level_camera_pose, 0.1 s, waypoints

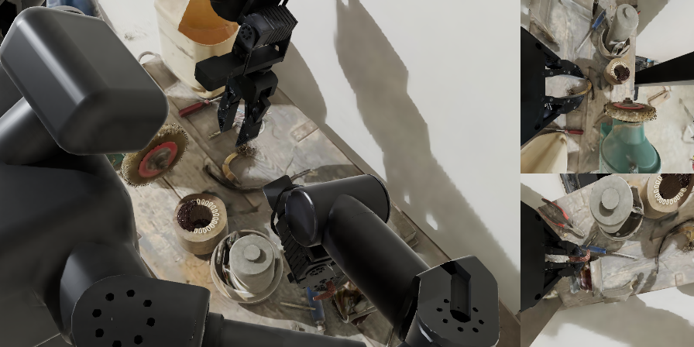R 117 1071 415, 25 96 13, 89 -28 35, 12. L -50 1049 706, -25 94 -23, -65 2 76, 39. Camera 1200, 0 86 51, 100 0 0
R529768354525596513589472535012 L487762426475594477435502576039

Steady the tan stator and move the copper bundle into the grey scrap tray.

R530784353528595513590469532000 L488762427475594477435501576040
